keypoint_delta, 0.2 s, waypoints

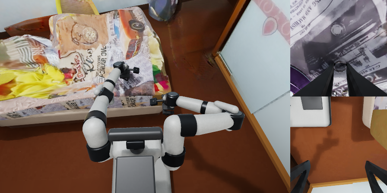R 142 1053 454, 0 100 -4, -1 4 100, 89. L -134 1144 737, 13 99 -5, 1 -5 -100, 20. Camera 1171, 0 89 46, 100 0 0

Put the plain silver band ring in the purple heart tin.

R500500500500500496500500504 L494471504496502509494500498
